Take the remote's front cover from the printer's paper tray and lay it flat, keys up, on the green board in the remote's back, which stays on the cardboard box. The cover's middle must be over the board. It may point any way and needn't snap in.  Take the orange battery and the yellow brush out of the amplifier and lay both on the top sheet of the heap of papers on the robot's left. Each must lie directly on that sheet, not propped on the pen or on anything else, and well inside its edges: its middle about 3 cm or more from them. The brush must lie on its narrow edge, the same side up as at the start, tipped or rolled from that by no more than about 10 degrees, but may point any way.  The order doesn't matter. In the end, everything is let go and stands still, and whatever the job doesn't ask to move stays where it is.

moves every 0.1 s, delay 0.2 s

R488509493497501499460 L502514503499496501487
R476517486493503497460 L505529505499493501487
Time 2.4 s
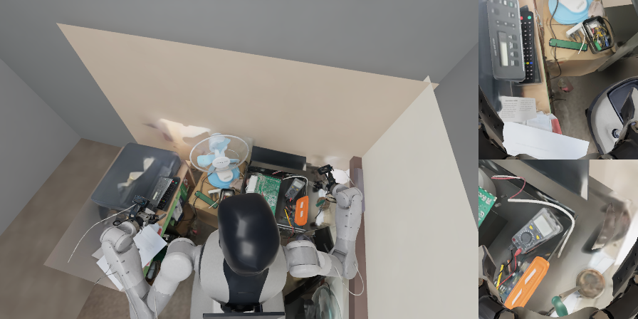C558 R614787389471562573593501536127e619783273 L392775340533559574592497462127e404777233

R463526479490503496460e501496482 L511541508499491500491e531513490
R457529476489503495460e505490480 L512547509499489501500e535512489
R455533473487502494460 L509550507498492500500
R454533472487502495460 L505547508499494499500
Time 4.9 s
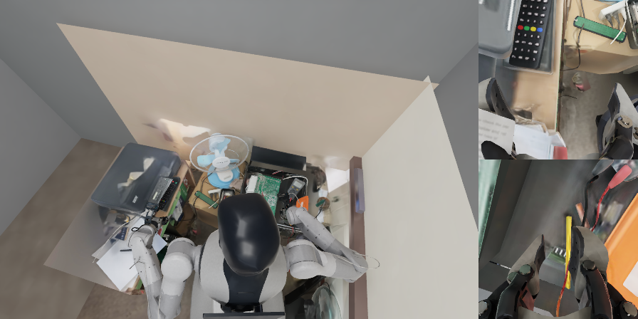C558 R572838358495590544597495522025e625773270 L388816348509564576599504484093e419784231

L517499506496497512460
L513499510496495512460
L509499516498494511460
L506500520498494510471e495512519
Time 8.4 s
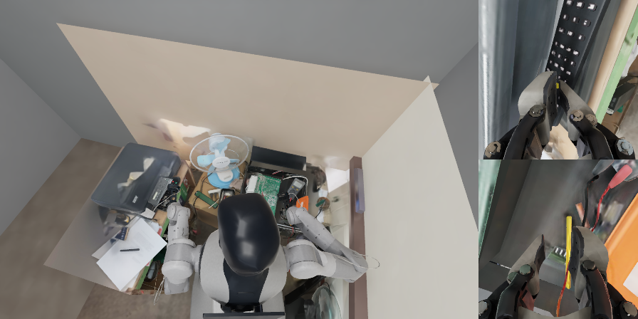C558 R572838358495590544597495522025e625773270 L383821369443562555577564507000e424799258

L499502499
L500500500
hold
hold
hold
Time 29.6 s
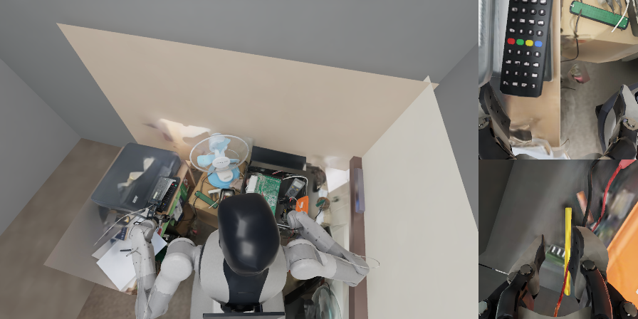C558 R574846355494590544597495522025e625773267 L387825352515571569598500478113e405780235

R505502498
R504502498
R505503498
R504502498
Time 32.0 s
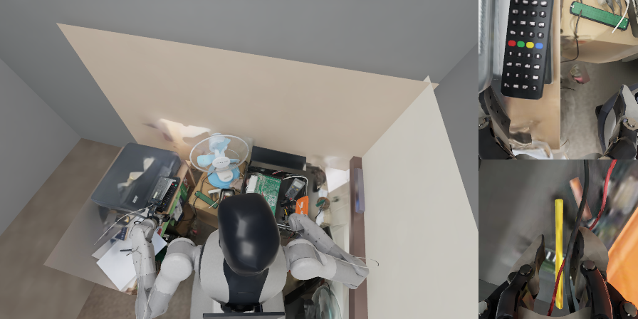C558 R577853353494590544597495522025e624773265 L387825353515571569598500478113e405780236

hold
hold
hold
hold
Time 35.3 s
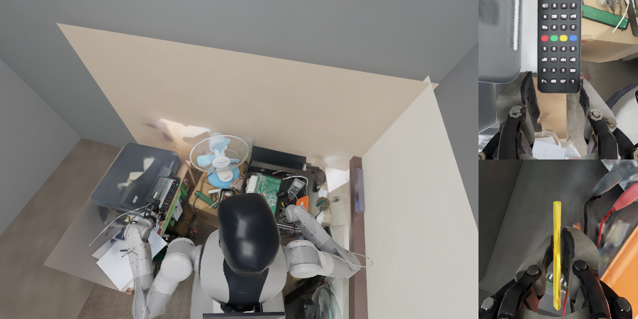C558 R573848364495590544598495522007e621780272 L385820352516571569597500478044e404778235

hold
R500486501 L513500496
R500472501 L527499491
R499457504 L544500487
R498452504 L553500486
R496449504502499500494 L554512496500498499490
R494449505502498500494 L550523508500496499490
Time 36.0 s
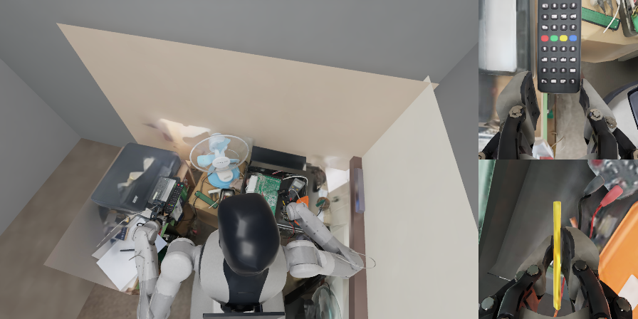C558 R573837363495590543598496522007e623777274 L396820348514571569598501479044e410779231

R482451504503493501494 L540533522500495498490
R472453505504488502494e507485518 L531538531500494498490
R461459503504484503494e504489522 L524543534500493498490
R458464503505482503494 L524543535500494498490
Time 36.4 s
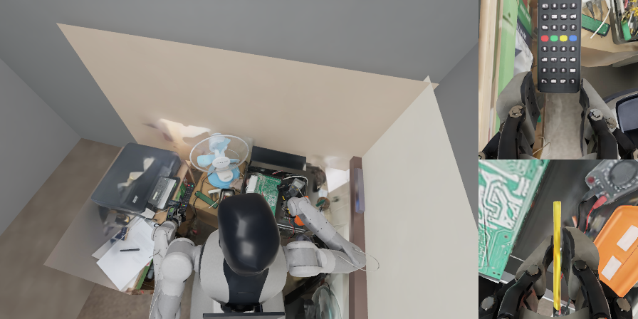C558 R568818364490590543596497528007e625774279 L411830353509571570599502486044e420785232

R454470502504481504494 L523543535500493499490
R456472502504481504494 L522543535500493499490
R458478501504481504494e495500524 L523544534499494499490
R461483501504482504494e497495522 L521545534499494499490
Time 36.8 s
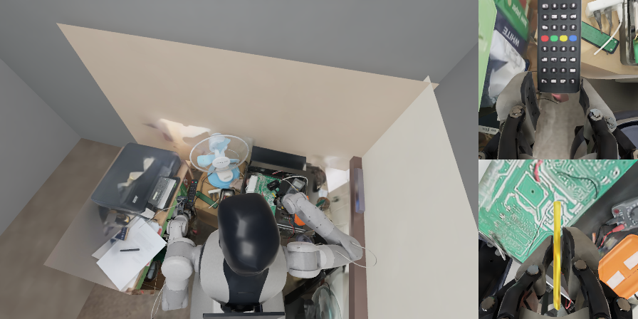C558 R552805364476587543586499551007e623774288 L418847367501571570600501497044e426795245

R467491501504482503494 L519546529500494499490
R468495501503482504494 L516548524500495500490
R470499500502482504494 L512551515499497500490
R470499500503482504494e497496515 L509551511
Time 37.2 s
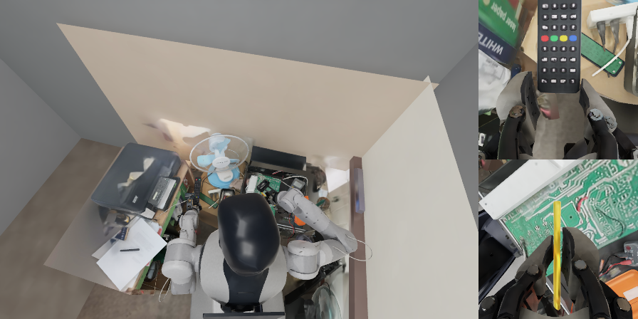C558 R536800364460583539569500572007e620775296 L424865380495571570600501507044e433800259

R470500500503482504494e497494516 L504551504
R472501500503482502494 L502550501
R470500500502482503494 L501543499
R470499500502482504494 L501536499
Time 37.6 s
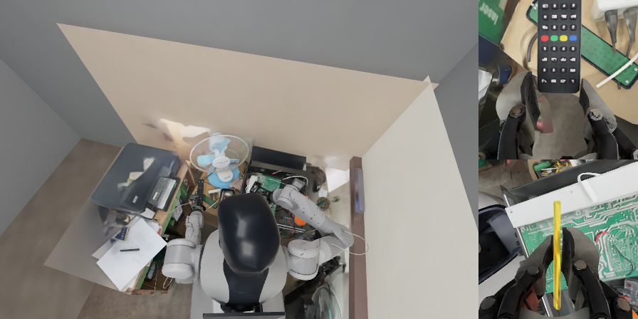C558 R524800363446579529548500588007e617776302 L427884384493571570600500509044e435802269

R471500501503483504494e489500519 L502519500
R470500501503483504494e489498520 L502508500
R471500500502482503494 L502500501
R471499500502482504494
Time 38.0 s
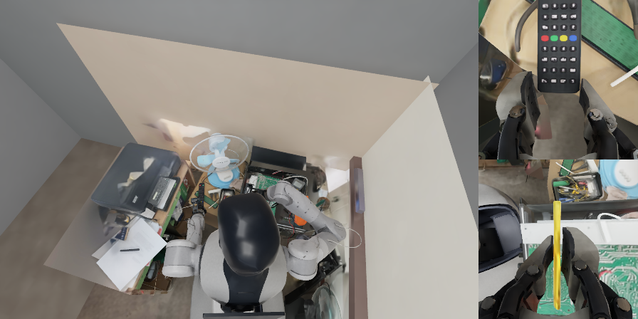C558 R512800363436575517523498597007e612778309 L427896383493572569600501509044e435802276

R477500500502486503494
R482500500501490502494
R490499500501495501494e496496508
R497499501e501495503
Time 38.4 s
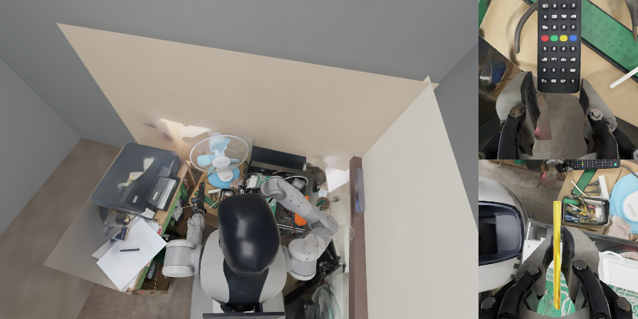C558 R502800362431572504501495600007e606779315 L427896383493571570600501509044e435802277

R501500501
hold
hold
L500502501
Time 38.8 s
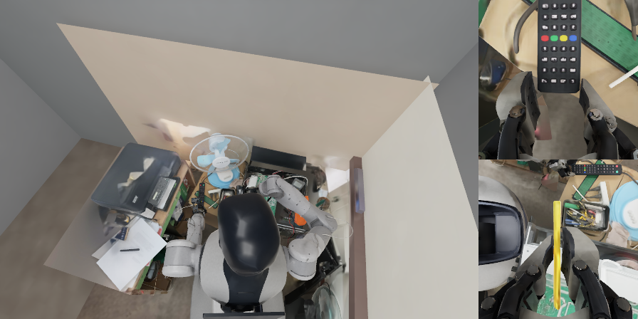C558 R500799362431572502498494600007e604778317 L427896383493571570600501509044e435802277

L499504501
L499505501
L499504501
L499503501
L499503501
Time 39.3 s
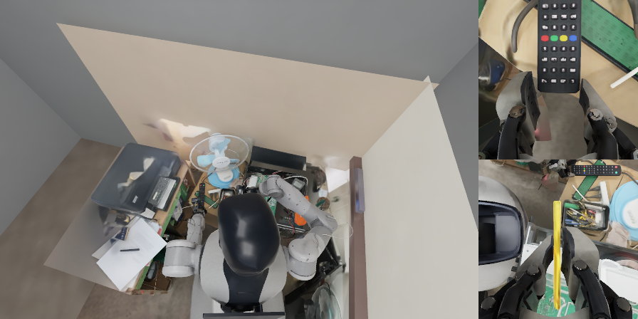C558 R500799362430572503498494600007e605778317 L427897383493572570600501509044e435802278

L499504501
L499505500
L499504500
L499504500
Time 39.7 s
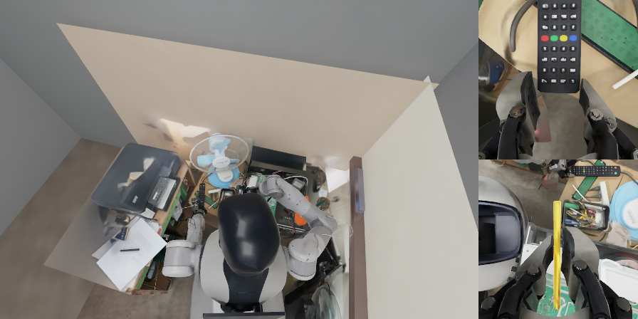C558 R500799362430572503498494600007e605778317 L427899384493571570600500509044e435802279

L499504501
L499504501
L499503501
L500500500
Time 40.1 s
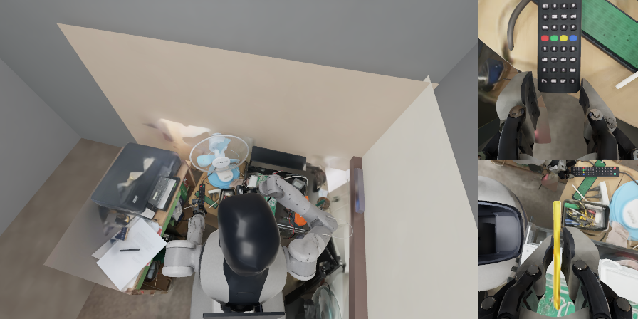C558 R500799362430572503498494600007e605778317 L427900384493571570600500509044e435802280

L500500500
hold
hold
hold
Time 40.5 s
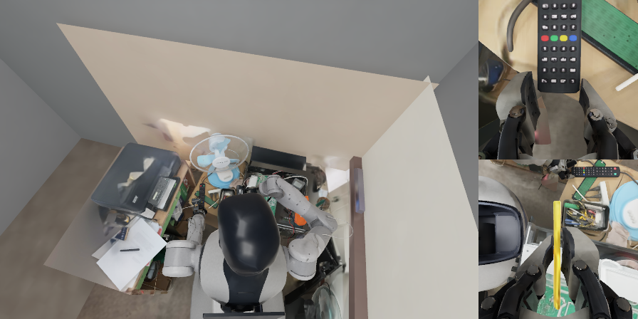C558 R500799362430572503498494600007e605778317 L427900384494571570600500509044e435802281

L499501500500500500521
L499501500500500500521
L500500500500500500516
hold
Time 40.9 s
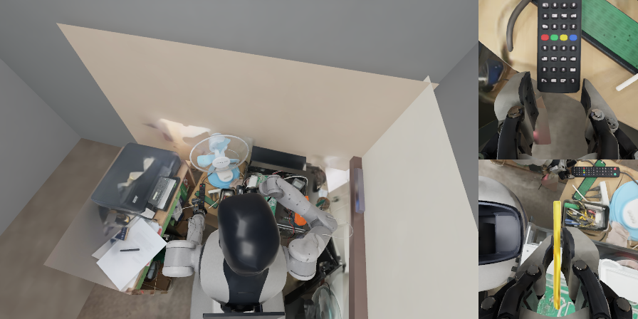C558 R500799362430572503498494600007e605778317 L427901384494571570600500509053e435802281

hold
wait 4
L500486496
L500472493
L501459494502505499500
